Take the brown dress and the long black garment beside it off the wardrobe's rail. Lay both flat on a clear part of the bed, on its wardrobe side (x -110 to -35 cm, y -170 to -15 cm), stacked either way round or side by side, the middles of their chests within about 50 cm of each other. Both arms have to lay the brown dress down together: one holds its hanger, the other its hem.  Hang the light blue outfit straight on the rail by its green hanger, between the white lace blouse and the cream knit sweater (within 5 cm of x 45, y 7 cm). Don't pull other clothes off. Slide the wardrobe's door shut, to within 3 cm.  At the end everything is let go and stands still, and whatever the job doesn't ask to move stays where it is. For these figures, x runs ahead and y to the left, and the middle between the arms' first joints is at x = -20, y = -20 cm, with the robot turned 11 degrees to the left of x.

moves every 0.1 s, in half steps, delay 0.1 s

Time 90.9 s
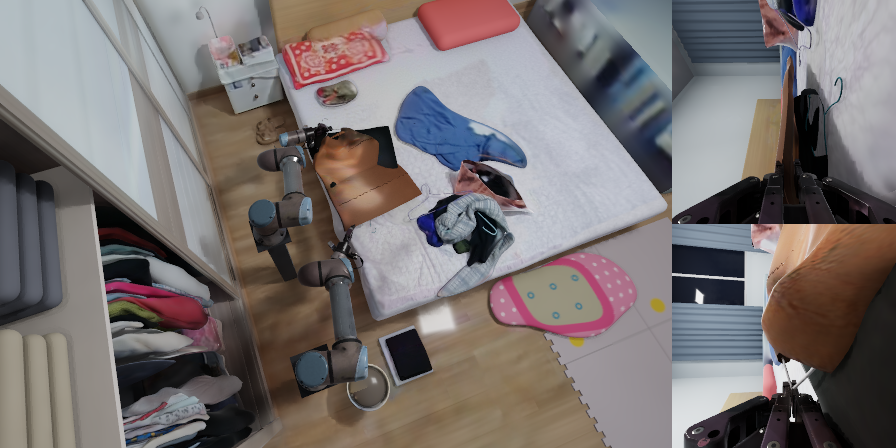C568 R490975600591515539486599495003 L520973439538500593498600501014

R500498500500500500518 L500500500500500500540
R498498501500500500518 L500500500500500500540
R498498501500500500518 L500500500500500500540
R498498501500500500518 L500500500500500500540
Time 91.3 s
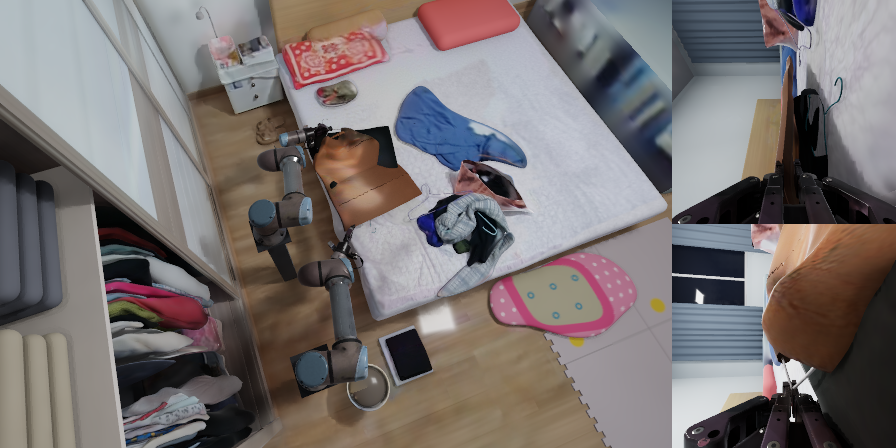C568 R490975600591515538486599495008 L520973439538500593498600501021

R499498503500500500513 L500500500500500500540
R499498503 L500500500500500500540
R499498503 L500500500500500500530
R499498503 L500500500500500500530
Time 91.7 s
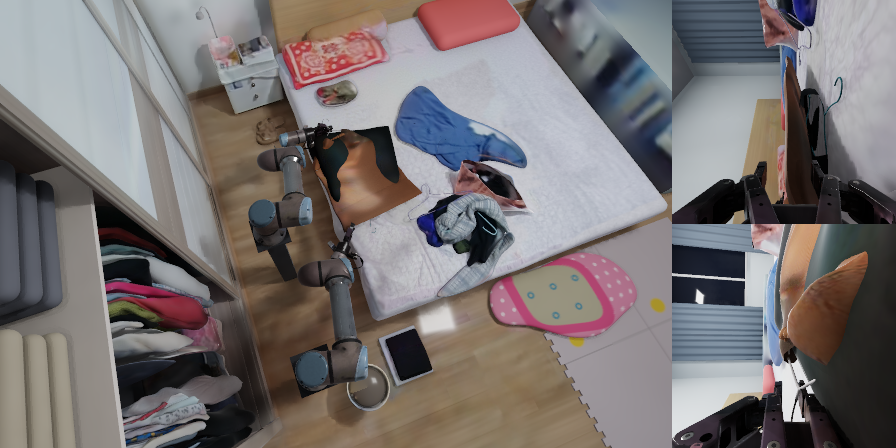C568 R490975600591515538486599495021 L520973439538500593498600501056

L502500499500500500525
L502500499500500500511
hold
hold
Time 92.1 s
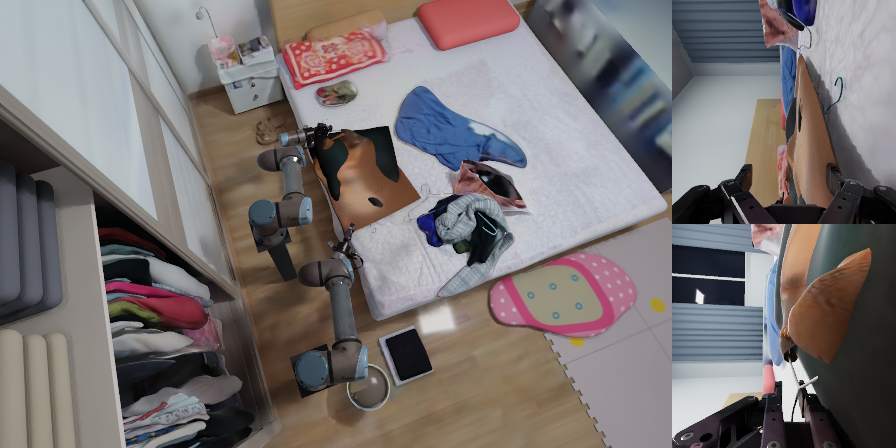C568 R490975600591515538486599495021 L520973439538500593498600501083

hold
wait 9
R495500498 L498500497
R491500496 L497500490
R476496490 L494500476
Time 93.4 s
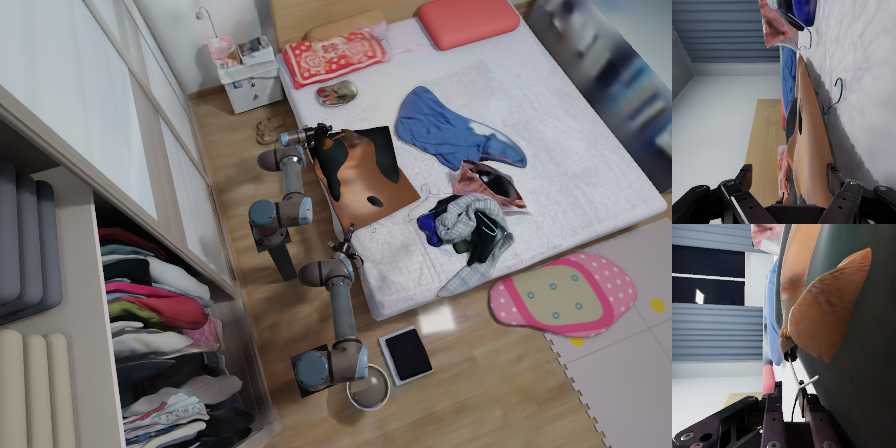C568 R490975600591515538486599495021 L520973439538500593498600501083

R465490487 L490498462
R451484482 L486498442
R441476476 L483498425
R443436477 L482498409
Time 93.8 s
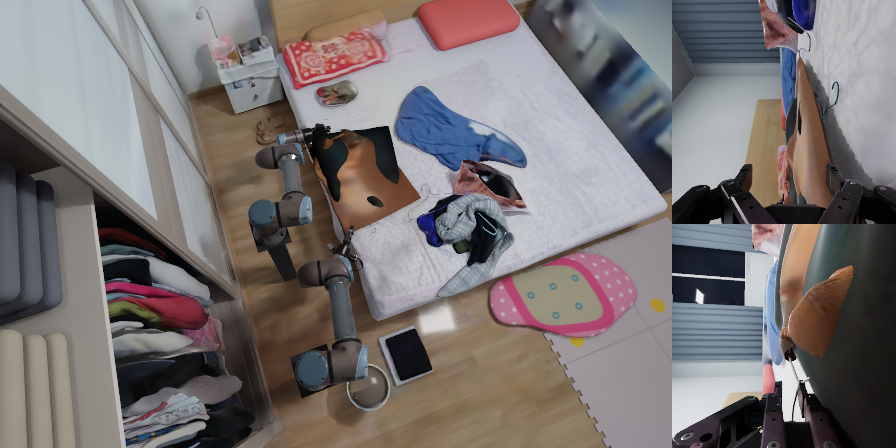C568 R486974598591515538486599495021 L519973435538500593498600501083

R450398480 L479496400
R461362483 L482490393
R466336484 L484486392
R436366533502486512500 L496466390
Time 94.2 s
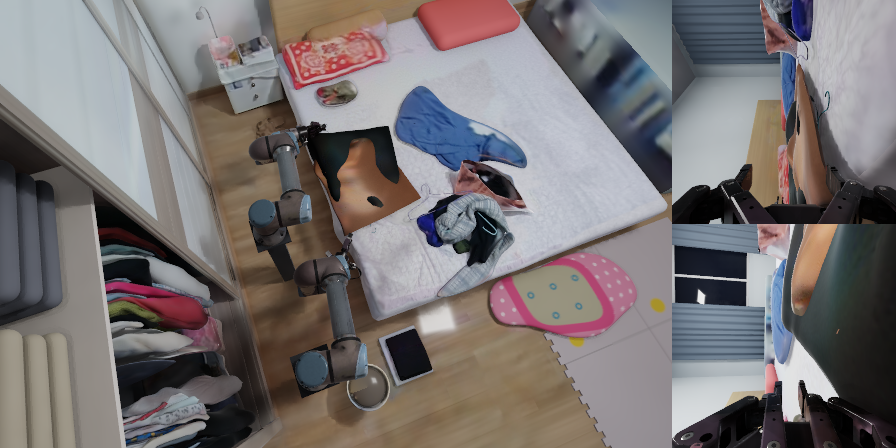C568 R479962596591515538486599495021 L517973421538500593498600501083

R403402581507474526500 L508448388
R349434632510456543500 L521428390
R307454667512444555500 L528416390
R268456679512436562500 L530416401
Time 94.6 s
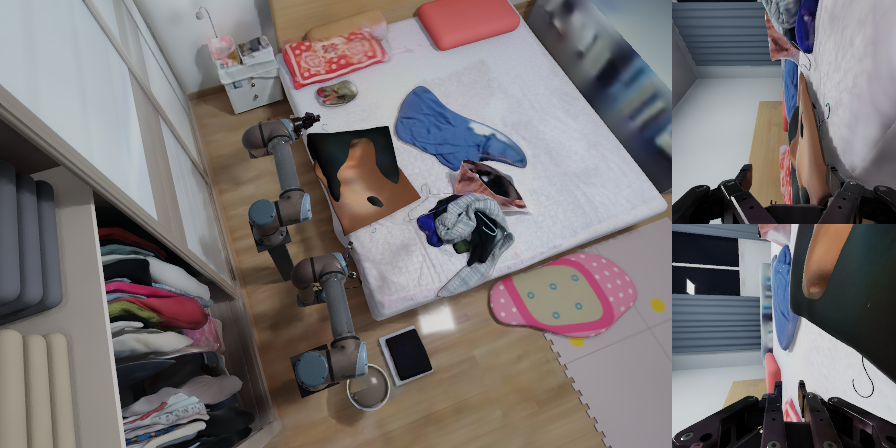C568 R466950606583524550475597495021 L518966408538500593498600501083

R243452680512432567500 L531422412
R223442664510432568495 L524438432
R209432648507432567495 L519452448
R199418626505432566493 L512470468
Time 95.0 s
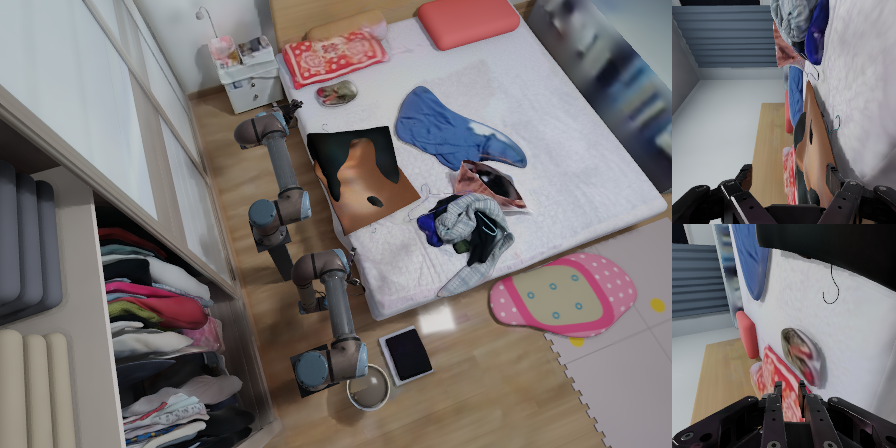C568 R436945628557541571452587489021 L521957398538500593498600501083

R191408608504432564490 L507482480
R188396582501434564494 L503492489
R186388560501434564500 L502496495
R188376536497434561500
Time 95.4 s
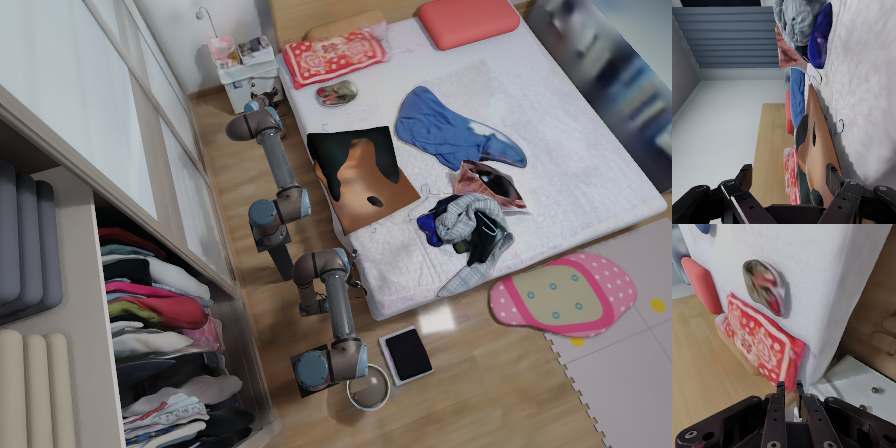C568 R399935640522551583435571474013 L522955396538500593498600501083

R188368516496434562500
R193356492494434558500
R197348474493434557500
R207340450490434556495
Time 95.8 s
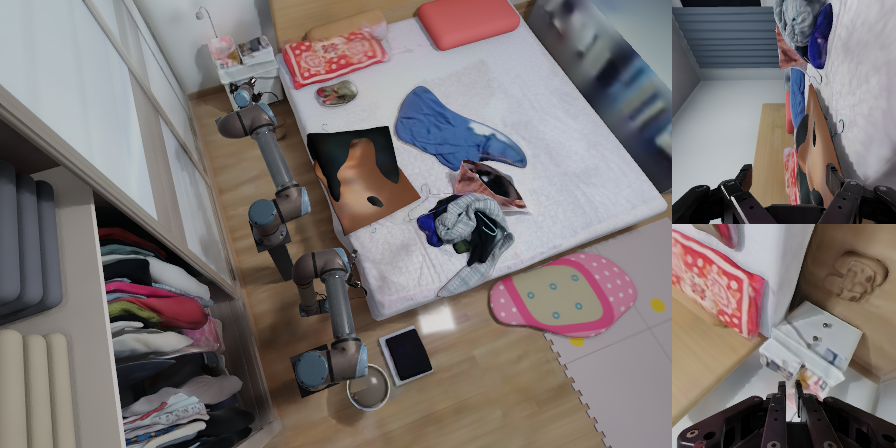C568 R362920642485553583429553453013 L522955396538500593498600501083

R213334433489434554495
R224326411488434552493
R235320394487434551490
R249312374486434549494
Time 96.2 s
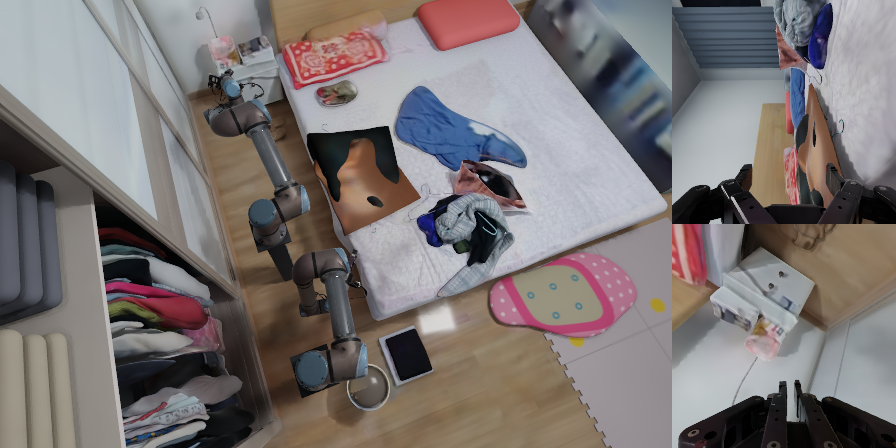C568 R327900634452550572435535432008 L522955396538500593498600501083

R260306361485432547500
R277302342481432545500
R290298328480430543500
R313300320481432540500
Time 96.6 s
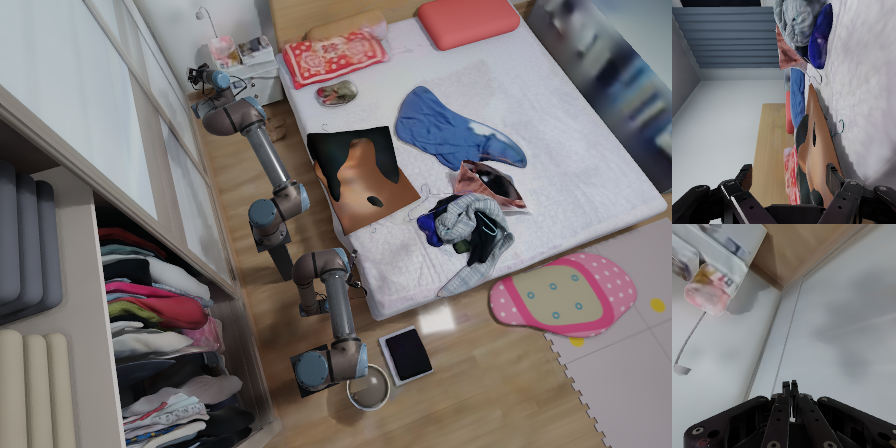C568 R299878617425542551452518414004 L522955396538500593498600501083

R333304316482434538500
R363320324484440532490
R385334335483444528495
R413360356488452523495
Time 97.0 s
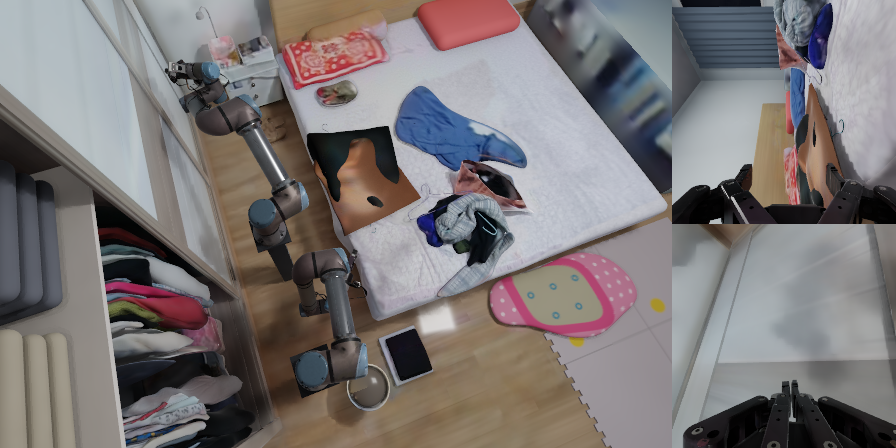C568 R281858598410533529472507404004 L522955396538500593498600501083

R432380378489460517495
R453410407492470514500
R468432431494478510500
R480454456497486506500
